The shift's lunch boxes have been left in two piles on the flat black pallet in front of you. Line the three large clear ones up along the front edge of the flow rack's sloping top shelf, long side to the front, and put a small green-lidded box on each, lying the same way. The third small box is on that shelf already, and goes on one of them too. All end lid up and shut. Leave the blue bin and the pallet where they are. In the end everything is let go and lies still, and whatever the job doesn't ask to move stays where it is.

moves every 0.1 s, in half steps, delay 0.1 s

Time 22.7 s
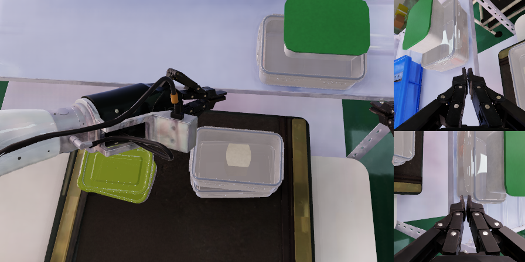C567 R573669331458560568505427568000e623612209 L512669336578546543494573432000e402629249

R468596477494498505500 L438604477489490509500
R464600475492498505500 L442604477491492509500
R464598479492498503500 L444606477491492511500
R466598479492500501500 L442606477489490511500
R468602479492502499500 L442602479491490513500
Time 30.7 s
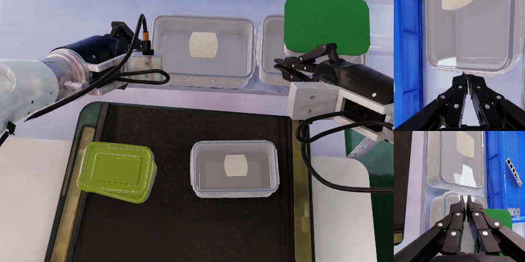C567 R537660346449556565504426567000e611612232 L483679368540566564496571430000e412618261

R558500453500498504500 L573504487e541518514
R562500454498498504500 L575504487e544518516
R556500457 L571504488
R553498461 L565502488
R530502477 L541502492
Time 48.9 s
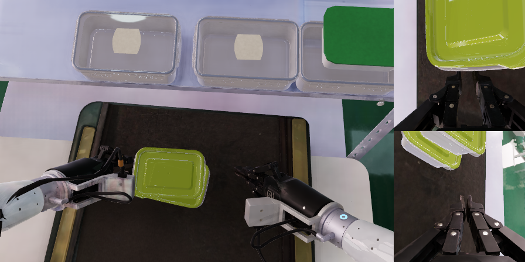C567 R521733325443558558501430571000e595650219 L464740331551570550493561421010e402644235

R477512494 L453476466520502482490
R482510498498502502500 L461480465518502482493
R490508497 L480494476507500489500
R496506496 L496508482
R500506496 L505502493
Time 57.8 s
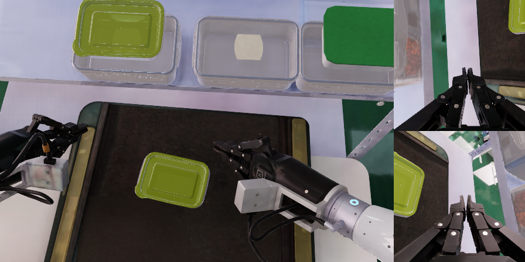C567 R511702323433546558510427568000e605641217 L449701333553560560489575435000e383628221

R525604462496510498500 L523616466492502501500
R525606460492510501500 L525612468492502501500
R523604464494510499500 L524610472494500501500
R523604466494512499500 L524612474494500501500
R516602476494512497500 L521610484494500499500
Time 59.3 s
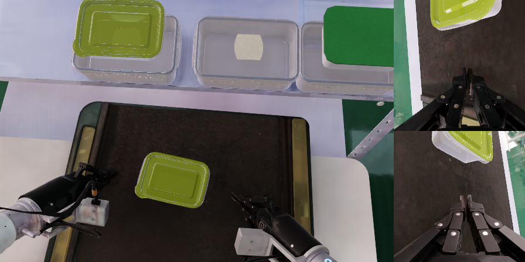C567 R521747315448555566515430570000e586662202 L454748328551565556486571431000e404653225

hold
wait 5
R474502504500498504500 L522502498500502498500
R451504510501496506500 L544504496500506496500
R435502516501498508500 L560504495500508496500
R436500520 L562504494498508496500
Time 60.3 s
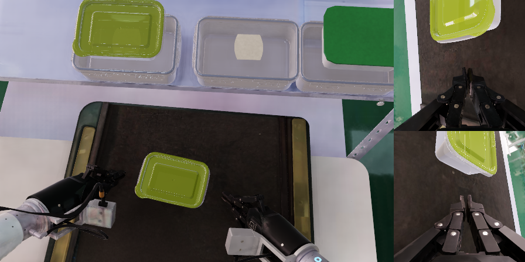C567 R514748315446554565515430570000e582663204 L460748327554564555485571431000e406654226

R447500513 L552502495500506496500
R463500509500498502500 L540498496500504496500
R477502508 L530500495500504496500
R479498508 L524498496
R486474505500498504500 L518476496497504494500
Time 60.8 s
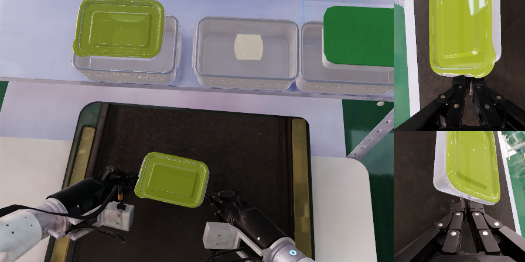C567 R504749319445553565516431570000e577664208 L470749326557563552484571431000e409655228

R486454499503492508500 L516456495497508492500
R488440501505490508500 L516442495499512490500
R488436499503492510500e547476512 L516438497499512490500
R484458497502492504500e533482511 L512460497499508494500
R486484495 L514482495
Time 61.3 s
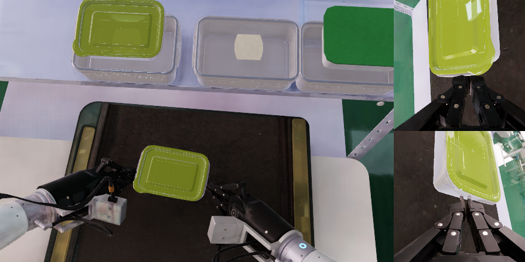C567 R504738319440549563517430570000e582662209 L470739327563561549485571431000e406652230

R487496493 L515494493
R490496495 L515496491
R488494495 L515498491
R488494495 L515498491
R490494495 L513498491
R490494497 L513496493
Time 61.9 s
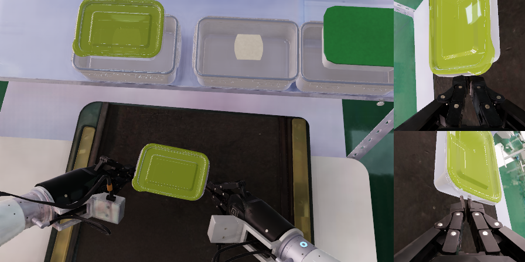C567 R504738319440549563516430570000e583661210 L470738327563560548484571432000e405651231

R488494497 L513496493
R488496495 L513496493
R490496495 L513496493
R490494497 L513498493
R488494497 L513496493
R488494497 L513496493
R488494497 L513496493
R488494497 L513498493
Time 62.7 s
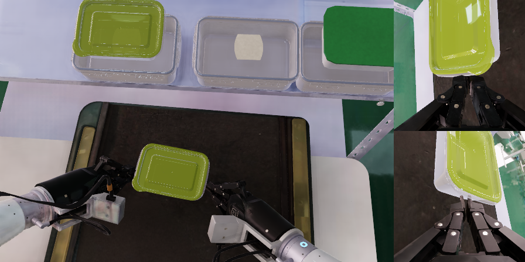C567 R504738319440549563516430570000e586659210 L470738327563560548484571432000e404650230

R498470500502496504500 L524472496500502496500
R506444503502494504500 L532448497499504494500
R517412509504492504500 L540416498503508492500
R521392510508488501500 L544398500503508490500
R527386512508488499500 L550386500505508490500
R525388510506490499500 L548388500505508490500
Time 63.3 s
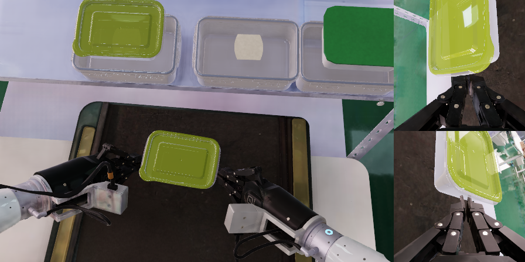C567 R511717323436546562514428568000e598650213 L478718328569555548489573432000e399646230

R525390506506490499500 L548388500505508490500
R524390504506488499500 L548386502505508490500
R525392506504490500500 L550384502505508491500
R525388508504490502500 L548384502505508491500
R525388506506490499500 L548382502507510491500
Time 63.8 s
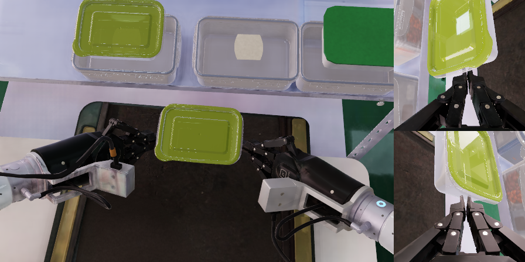C567 R521689327432544559509425565000e611633216 L487690330575548547493575434000e395638233

R525388506504492502500 L548382502507508489500
R525386510504494500500 L549380508507508489500
R525388512504496498500 L549382510507508489500
R528406540505502490500 L550396538506500495500
R532428563503510486500 L552414562506494501500
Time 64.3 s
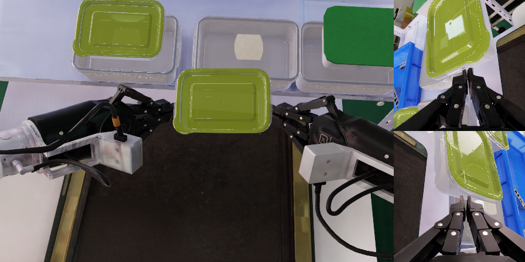C567 R529664331432543560506423563000e616620220 L496667333579542545496577436000e395632240

R526462588503514484500 L544442592509488509500
R519494603500516482500 L536468611509480515500
R513514605501516484500 L532488614508476519500
R516514607503516484500e444494571 L534492609508476521500
R510528571501514488500 L529506574507482515500
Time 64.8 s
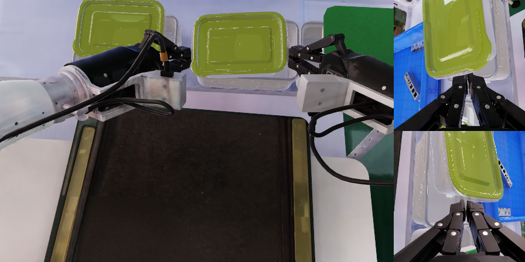C567 R537660358451553569504422563000e609611235 L503663360561551561497578437000e407624256

R501536538501508492500 L521518538507488511500
R497536514 L515526513503494508500
R498530504500502498500 L514522501500498504500
R506512501 L502508500
R514502501 L486502501
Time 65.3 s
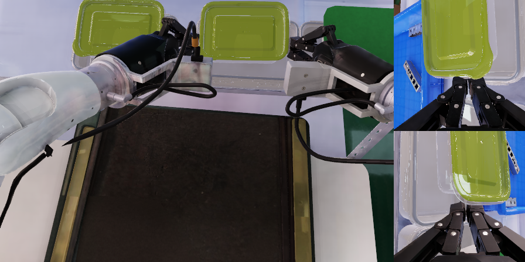C567 R538668363456555571502422562000e604613240 L505669365553554565496579438000e415624261

R514496501 L486498503
R512496503 L491496507
R508498503 L495496507
R508498503 L495496507
R506498503 L495496507
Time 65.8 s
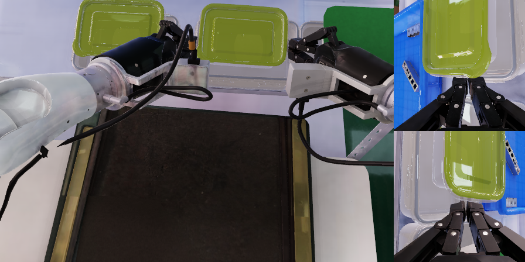C567 R539667363455555571502422562000e604613240 L504669364553554565496579438000e414625260

R506498501 L495496507
R506498501 L496496504
R506500501 L496498502
hold
hold
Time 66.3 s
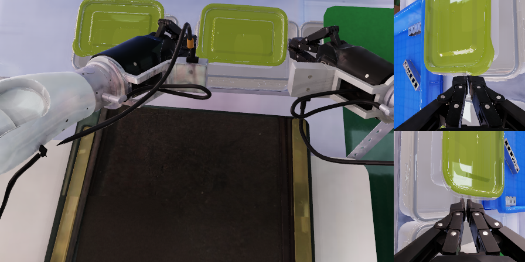C567 R540667363456554571503422562000e605613239 L503668365553554566496579439000e414624260

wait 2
R512484481 L486486481492502499500
R525470462 L471472464484502499500
R540456448500500500514 L450452458480498502514
R543448442500500500507 L445442451476498504507
R536446451498500500529 L454436460484498503530
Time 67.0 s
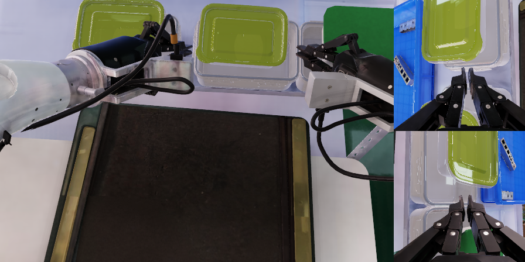C567 R545661354455555571504422562004e611610233 L497664356554562557496570428005e410616261

R527448459496500498525 L464432475492498503525
R517448468494500501540 L472440476496500502540
R516450473494500501538 L476442480498500500537
R516456474494500501540 L478448484498500500540
R516458474494500499540 L480452484498500500540
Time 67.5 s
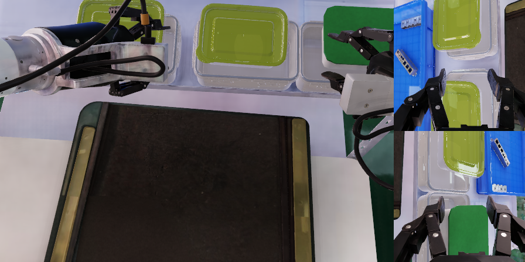C567 R552647344456558568504425566066e617601227 L489648348553567552495564423067e407603261

R509476485496500500528 L487470491498500500527
R502490498500500500514 L494488499500500500513
hold
hold
hold
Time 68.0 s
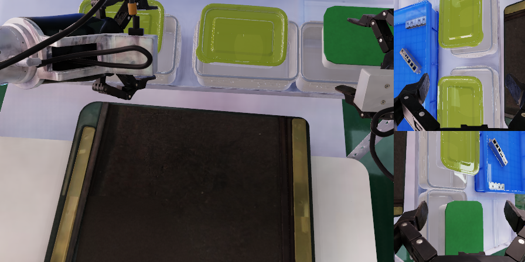C567 R553644343456559567504426567093e617598227 L488644347553567552495563423094e406600261

hold
hold
hold
hold
hold
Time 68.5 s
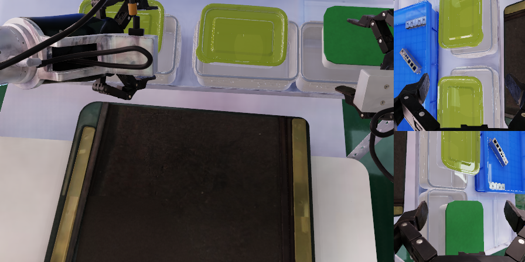C567 R553644343456559567504426567093e617598227 L488644347553567552495564423094e406600261

hold
hold
hold
hold
hold
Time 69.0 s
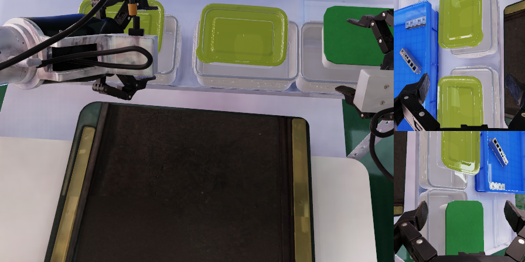C567 R553644343456559567504426567093e617598227 L488644347553567552495564423094e406600261

done
